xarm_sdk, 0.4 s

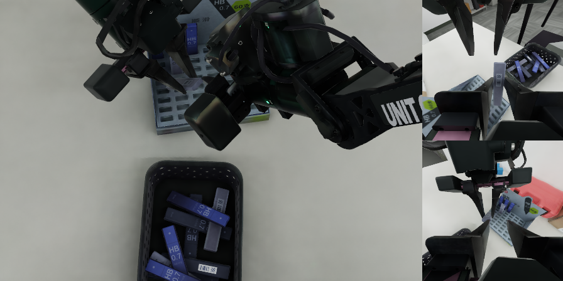R 352 -37 210, 53 53 -66, 74 -67 4, 33. L 365 9 170, -42 -63 -66, -76 64 -13, 17. Camera -13 -13 838, 40 -2 -92, -2 -100 1
right.set_servo_cartesian([352.5, -36.7, 210.5, 176.3, -48.3, 50.4])
right.set_gripper_position(346)
left.set_servo_cartesian([365.4, 9.4, 169.8, -169.2, -47.9, -138.0])
left.set_gripper_position(185)

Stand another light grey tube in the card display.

right.set_servo_cartesian([345.6, -32.0, 214.2, 174.4, -50.0, 53.8])
right.set_gripper_position(353)
left.set_servo_cartesian([370.7, 4.5, 169.8, -171.1, -50.2, -134.8])
left.set_gripper_position(0)
